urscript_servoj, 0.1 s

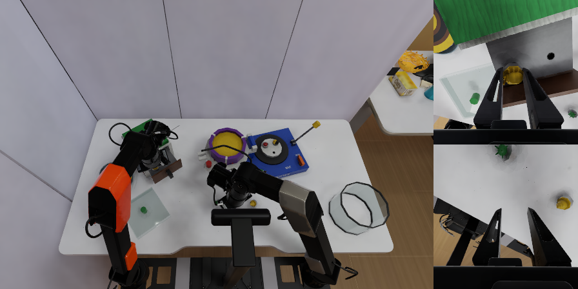R joints 58 120 -112 76 -1 23, 196 -23 92, 2 7 -100, 58 -81 -5, 32. L joints -18 105 -101 68 11 -37, 334 256 132, 24 10 -97, 36 -93 0, 24. Camera -81 49 943, 53 -2 -85, -1 -100 2
servoj([1.0174, 2.0969, -1.9541, 1.3200, -0.0231, 0.3939]) # right
rq_move(168) # right
servoj([-0.3212, 1.8319, -1.7580, 1.1833, 0.1876, -0.6494]) # left
rq_move(191) # left

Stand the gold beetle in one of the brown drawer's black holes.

servoj([1.0197, 2.1236, -2.0199, 1.3526, -0.0159, 0.2291]) # right
rq_move(255) # left
